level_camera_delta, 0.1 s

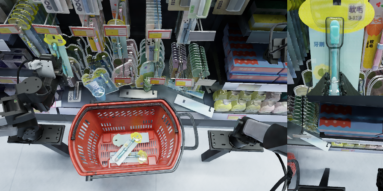R 428 486 381, 2 88 48, 100 -2 -1, 94. L -304 601 441, 7 6 100, 100 3 -8, 14. Camera 1222, 1 90 44, 100 -2 0

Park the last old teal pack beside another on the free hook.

R500500500 L508520491497503504486
